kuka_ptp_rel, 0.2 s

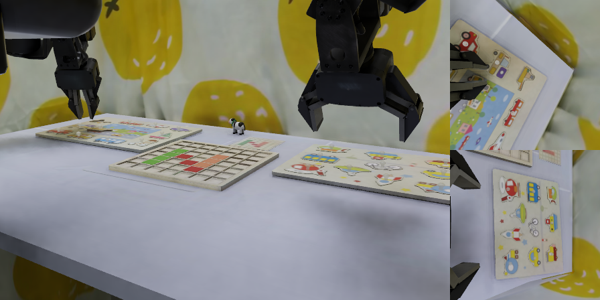R joints 39 -27 -22 -145 -64 70 -33, 251 -306 87, 50 0 -87, 0 -100 0, 106. L joints 14 21 10 -120 85 54 76, 344 333 53, 36 25 -90, 56 -83 -1, 20. Camera -329 -446 218, 83 50 -25, 52 -85 0

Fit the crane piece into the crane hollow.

R: GRIP(106.5)
L: PTP_REL {A1 1.72, A2 -0.65, A3 -1.85, A4 -2.46, A5 -2.83, A6 -0.89, A7 -0.88}
L: GRIP(21.5)
